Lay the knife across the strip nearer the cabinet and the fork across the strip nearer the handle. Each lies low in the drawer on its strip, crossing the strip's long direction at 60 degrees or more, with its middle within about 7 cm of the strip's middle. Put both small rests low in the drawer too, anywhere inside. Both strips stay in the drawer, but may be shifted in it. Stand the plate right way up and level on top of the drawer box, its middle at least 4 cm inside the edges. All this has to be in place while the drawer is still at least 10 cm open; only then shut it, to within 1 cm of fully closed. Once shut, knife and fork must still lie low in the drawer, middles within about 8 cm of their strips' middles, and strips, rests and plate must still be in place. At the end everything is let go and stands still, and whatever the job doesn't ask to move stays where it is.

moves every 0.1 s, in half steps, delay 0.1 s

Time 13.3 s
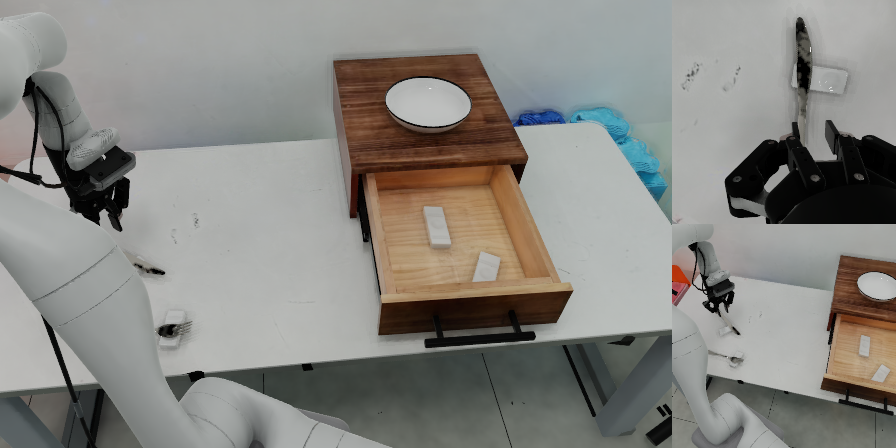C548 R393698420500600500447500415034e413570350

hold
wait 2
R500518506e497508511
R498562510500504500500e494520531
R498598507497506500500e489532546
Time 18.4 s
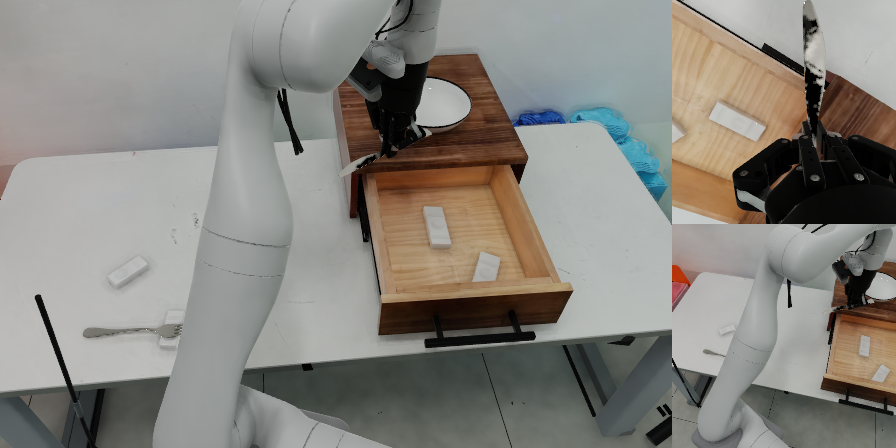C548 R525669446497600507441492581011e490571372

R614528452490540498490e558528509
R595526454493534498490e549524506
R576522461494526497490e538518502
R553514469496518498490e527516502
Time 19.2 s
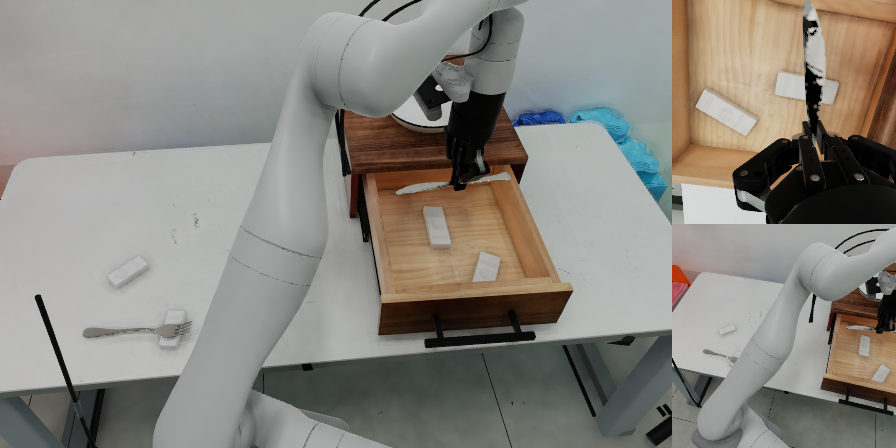C548 R552675434500600500472500596011e503578374

hold
hold
R501512501e500500500
R503538503e503502500
R503572500e506506503
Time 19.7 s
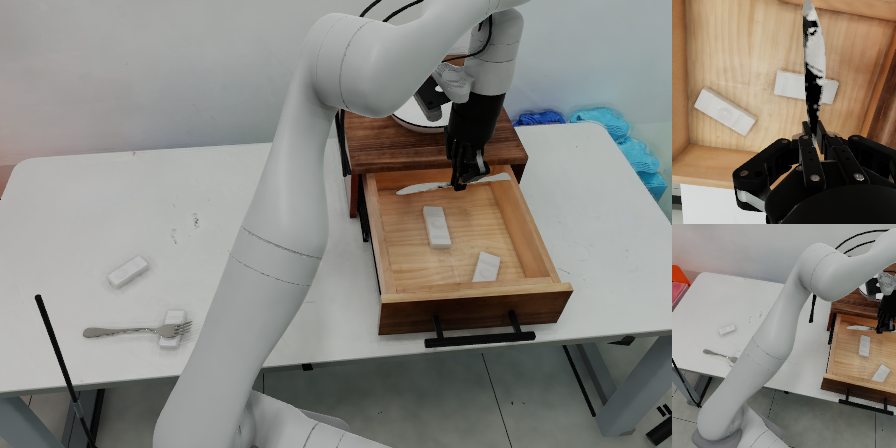C548 R553677434500600500472500596011e504578374

R500592497e508508506
R494596494e508510506
R492582494e507508504
R493554493e504504502
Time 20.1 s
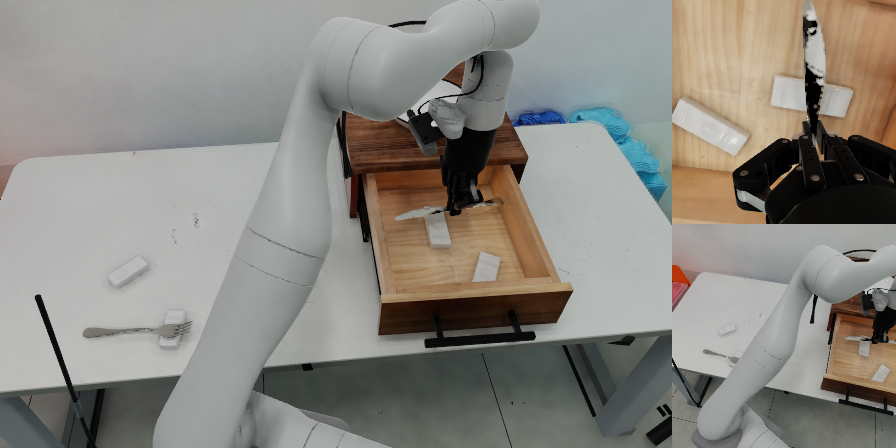C548 R553695434500600500472500596011e505580375

R496522496e501500499
R499504499
hold
hold
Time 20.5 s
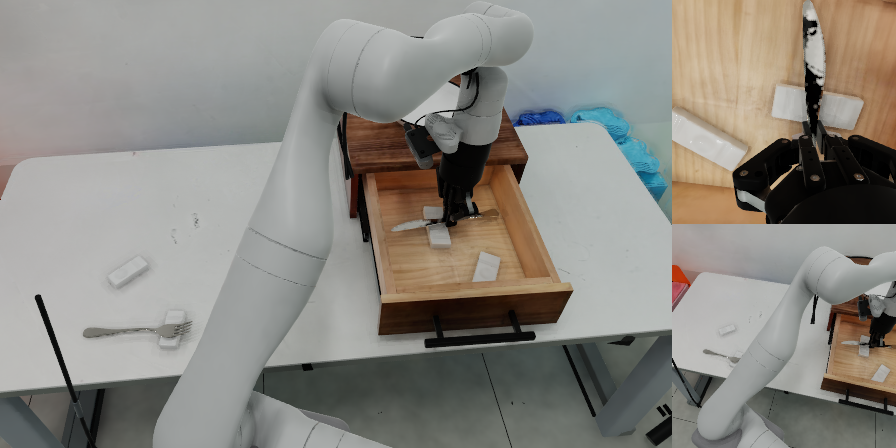C548 R552699434500600500472500596011e506581376

hold
R500500500500500500521
R500500500500500500521
R500500500500500500516
hold
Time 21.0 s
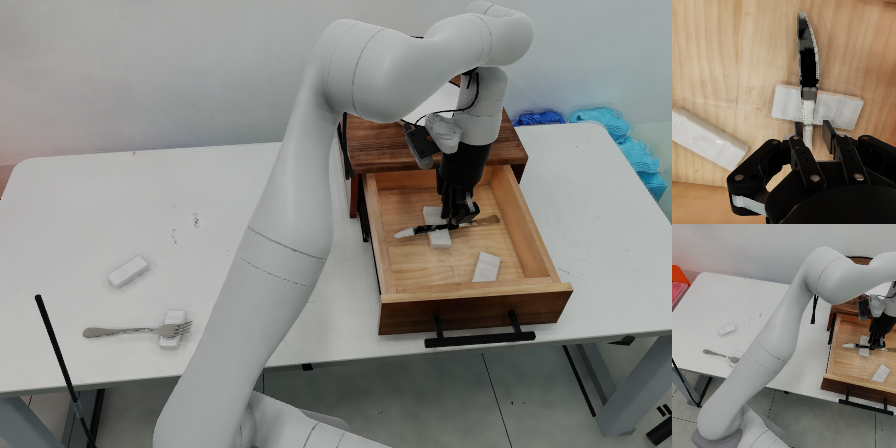C548 R552699434500600500472500596029e506581376

hold
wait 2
R500466500
R500432500
R472414491501514499500
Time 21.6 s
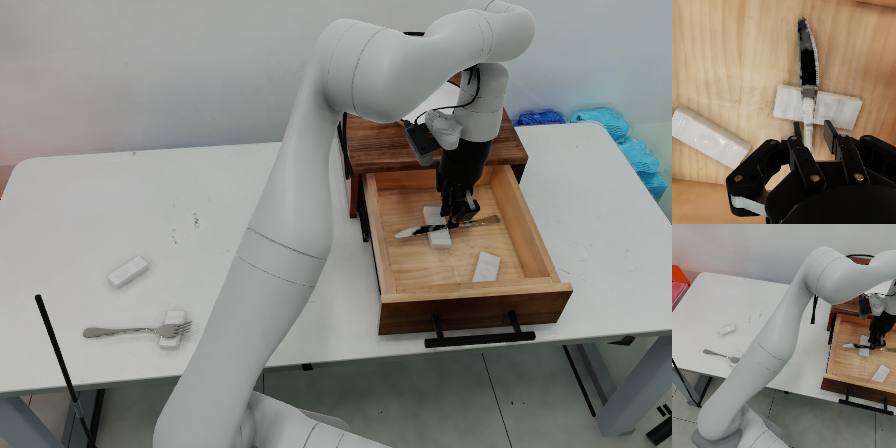C548 R552695433499600499472501596031e505579375

R443416477501530499500
R454446483501518499500
R487478495
hold
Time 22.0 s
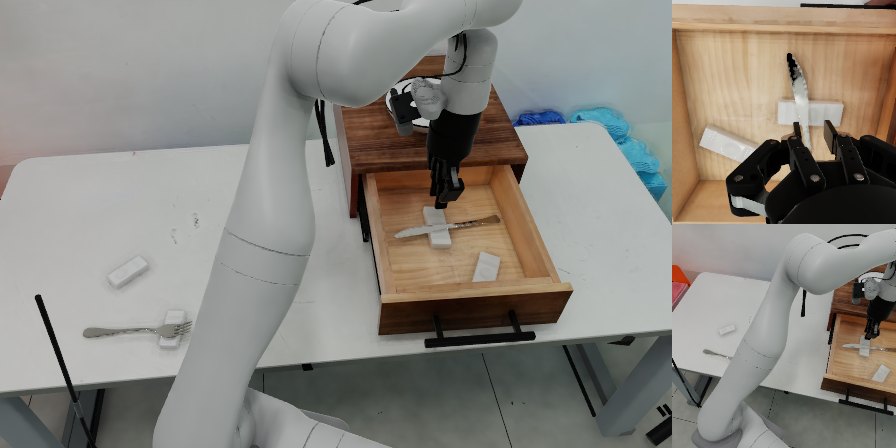C548 R544682431500600500484500599031e498572370

hold
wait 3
R490498504e497498500
R457488516504498504500e483488494
R409472532510496507500e462474481
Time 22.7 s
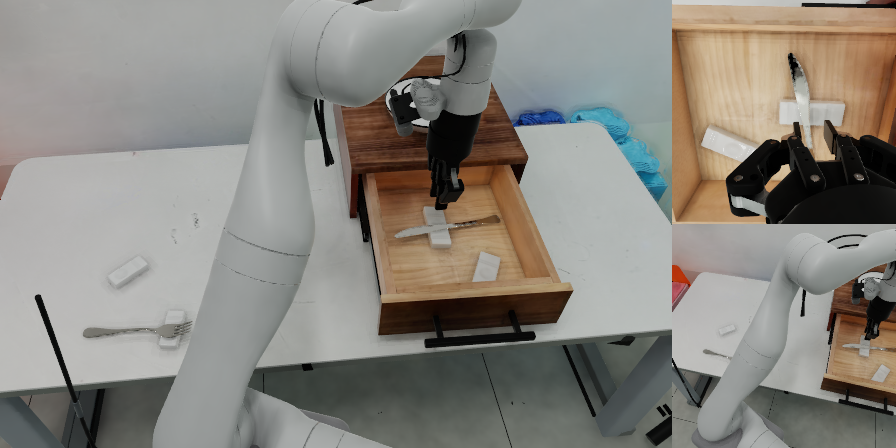C548 R543682431499600501485499599031e496571369

R365452540512496510500e441458467
R324440541514494512500e423450457
R294434530514494512500e407444442
R268434511514492512500e393444431
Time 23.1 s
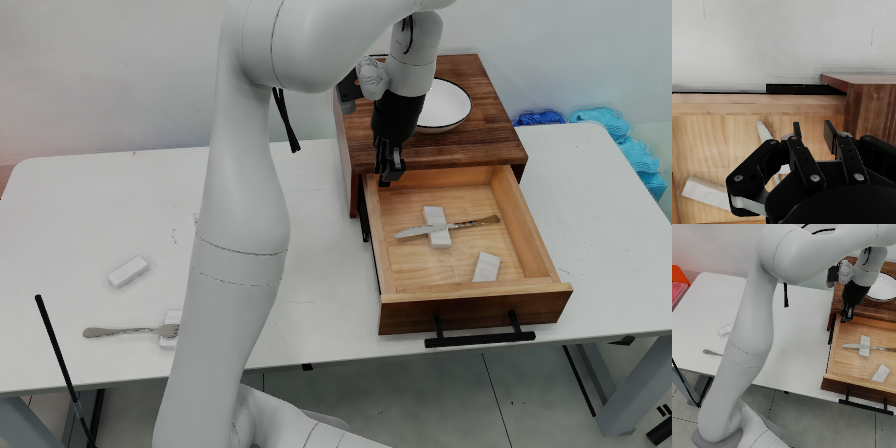C548 R513674438491599509483490598031e485564363

R253440487511492512500e380448418
R248452458505492509500e374456410
R256472429503494506500e367468403
R272498402499496501500e363478396
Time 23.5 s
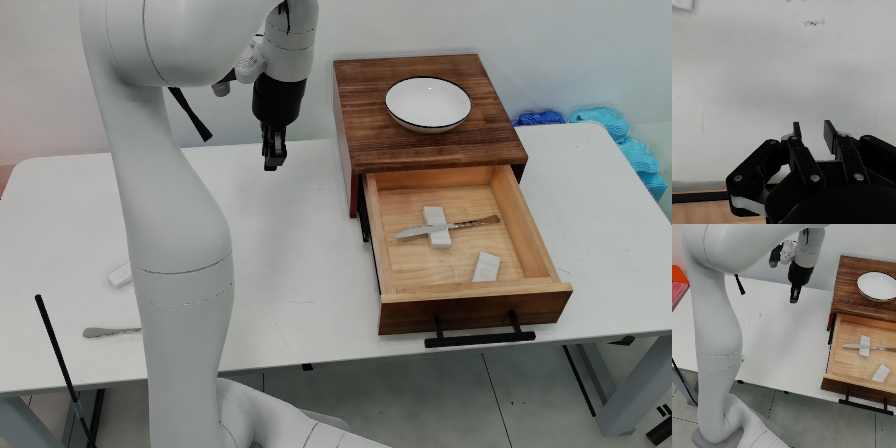C548 R462664434482597514481483597031e461555347

R298524380494500497500e361494395
R331548371492504494500e364508397
R370568366489508488500e371520402
R406580369489510486500e381530409
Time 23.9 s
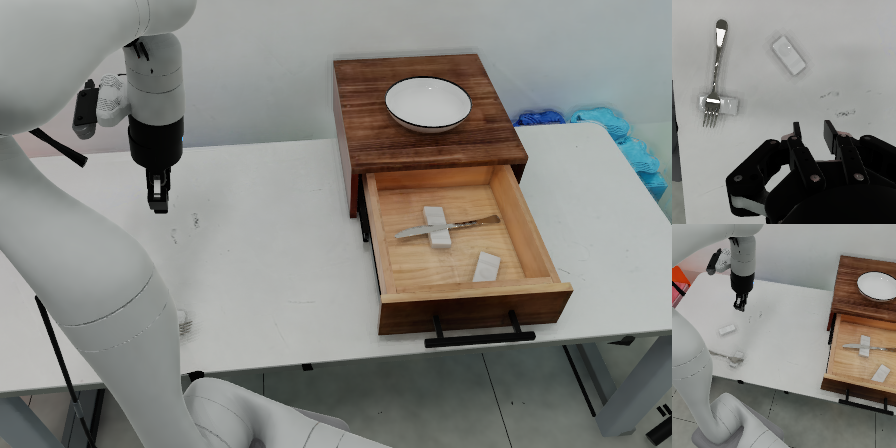C548 R422671410483598509484489598031e435554327

R438586377491512484500e392538415
R466586392492516483500e406542427
R488578409492516483500e419542441
R502564429495514486500e436538453
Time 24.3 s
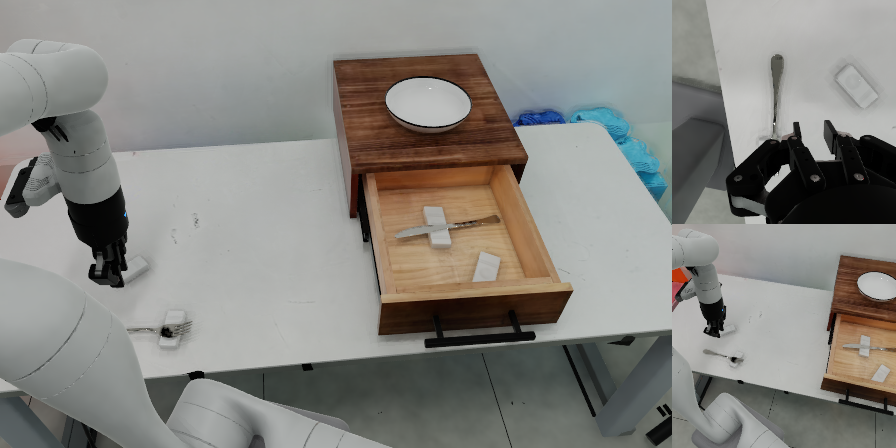C548 R409689386493600502494498600031e415561312

R507548449497512489500e453530465
R506528469499506493500e474518478
R503510489e489508491
hold
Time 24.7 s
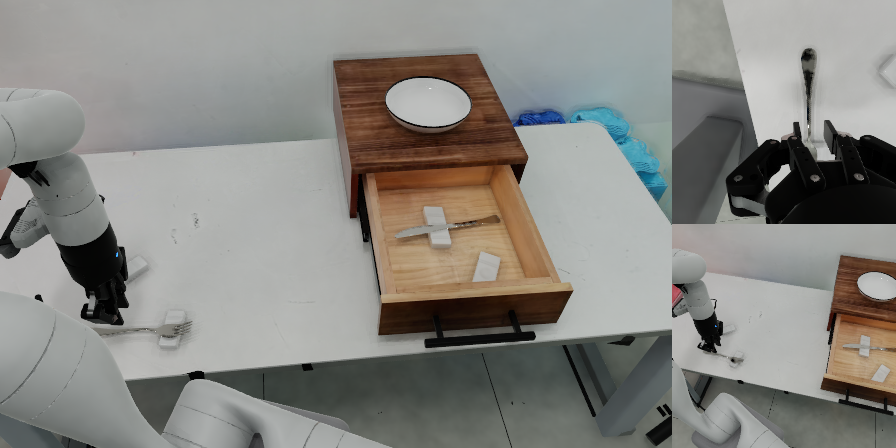C548 R410697376500600500501500600031e406566306

hold
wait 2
R500510503e498502507
R501534504e499500523
R504558504e503498541
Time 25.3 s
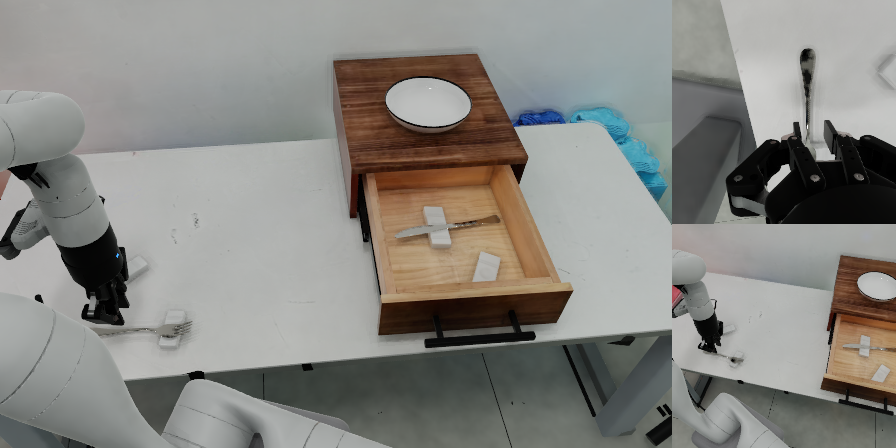C548 R410699377500600501501499600031e406566307

R504570499497502500500e504496551
R506566494e506498550
R506546492e505498534
R502520493e502500514
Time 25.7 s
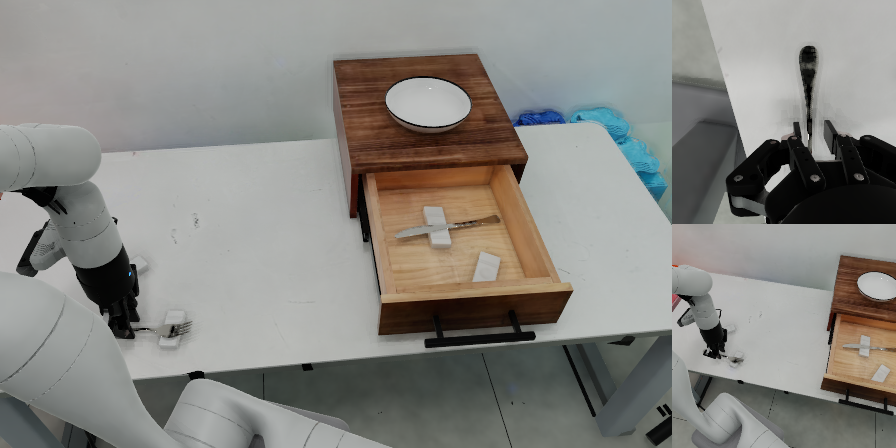C548 R411711378500600500502500600031e406566315

R500504497
R500500500
hold
hold
R500500500500502500469
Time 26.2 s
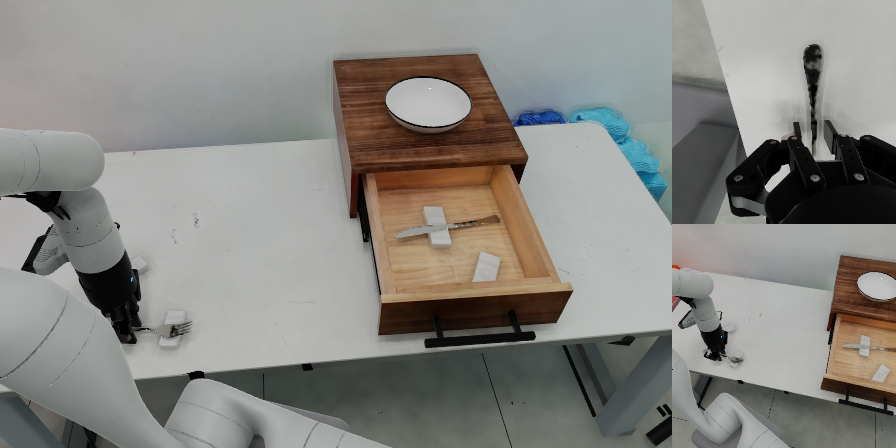C548 R411713377500600500502500600031e406566317

R500500500500502500469
R500500500500500500482
R500500500500500500494
R500500500500500500495
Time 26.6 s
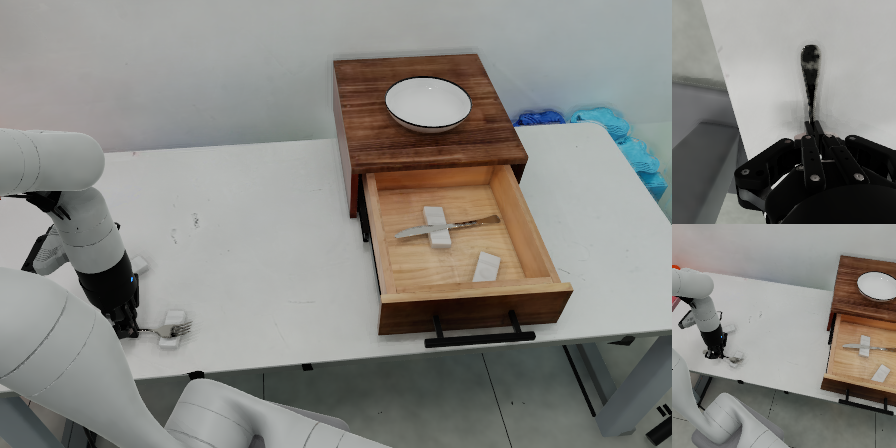C548 R411713377500600500502500600006e407565317

R500500500500500500495
R500466500
R500432500
R496448507
R496484507
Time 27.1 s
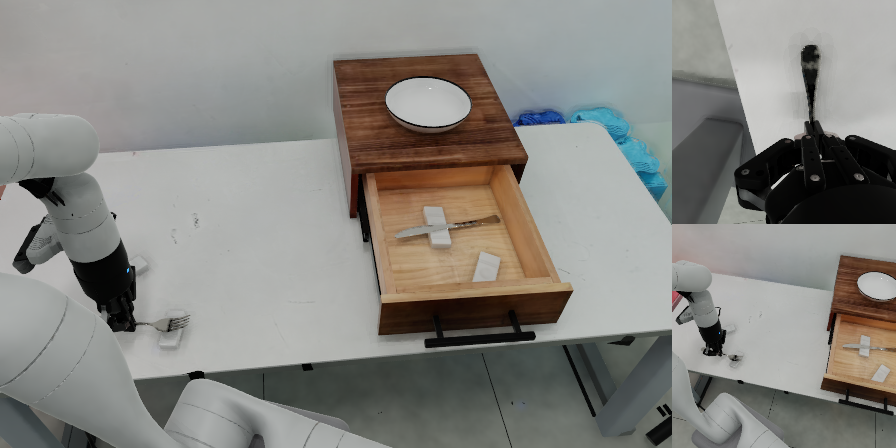C548 R412705377500600499502501600006e408564313

hold
hold
R500492506e504498499
R498474524504498504495e520488503
R500448550507494510495e545472512
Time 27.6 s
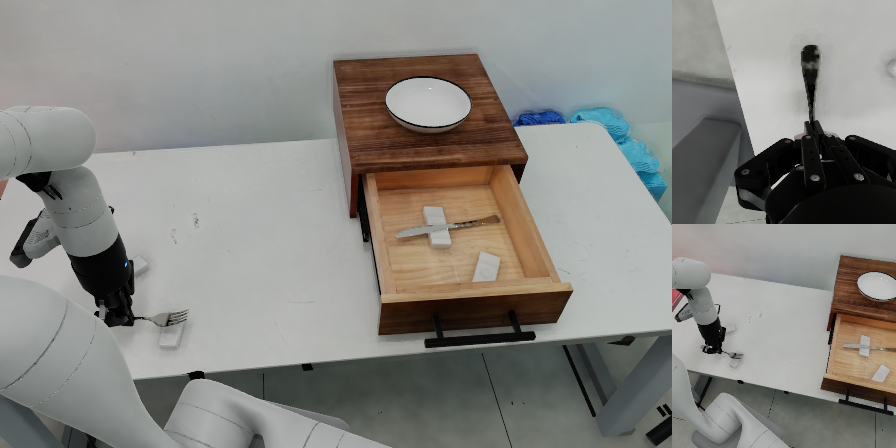C548 R412703378500600500502500600006e410563313

R509422574508494512495e572462523
R526402594511496514495e594454535
R551388612512498516495e615454543
R590384621512502516495e630456553
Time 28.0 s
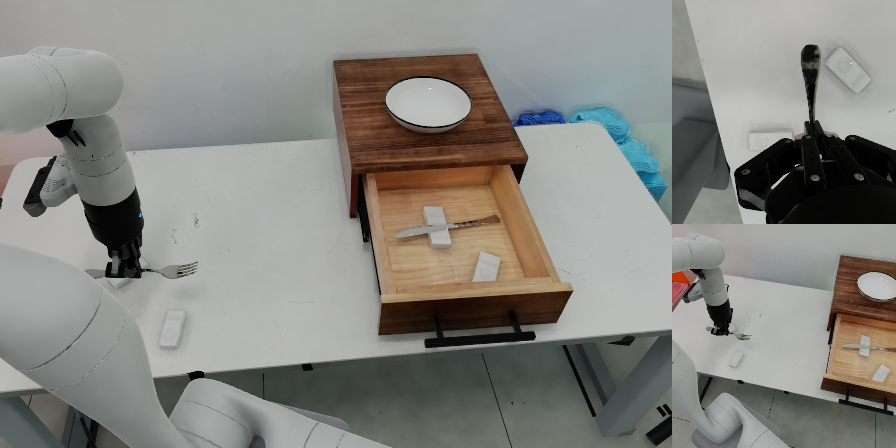C548 R416686394492599507498493600006e425556317

R635390625512506513495e646464560
R684406618510514510495e658476565
R725430603506520506495e664490568
R761462577500526503495e665504569
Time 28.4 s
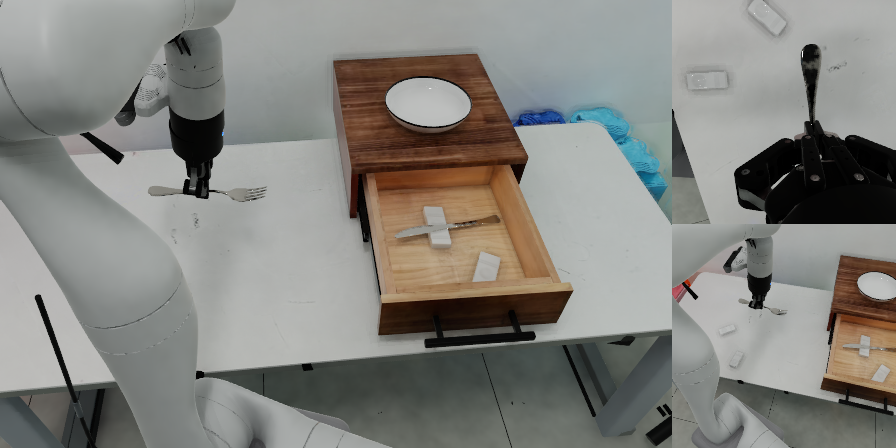C548 R449664419487598516505485599006e453550328

R782492544496528501495e662518564
R791522508492532497495e657530558
R784544471486532494495e643540549
R759556442483530494495e629546543
